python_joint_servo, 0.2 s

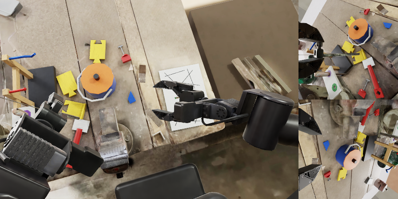R joints -27 -64 40 -146 -31 48 15, 393 -56 124, 47 63 -62, 88 -28 39, 70. L joints -160 60 -144 -151 -6 33 -71, 407 227 275, 56 16 -81, -56 79 -23, 38. Camera 206 16 890, 24 -6 -97, -26 -97 0
right.servo_j([-0.477, -1.120, 0.706, -2.544, -0.538, 0.843, 0.257])
right.gripper.move(0.070)
left.servo_j([-2.799, 1.054, -2.510, -2.639, -0.110, 0.567, -1.233])
left.gripper.move(0.038)

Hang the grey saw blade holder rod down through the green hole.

right.servo_j([-0.598, -1.051, 0.761, -2.511, -0.528, 0.984, 0.366])
left.servo_j([-2.881, 1.207, -2.568, -2.639, -0.272, 0.395, -1.385])
left.gripper.move(0.000)
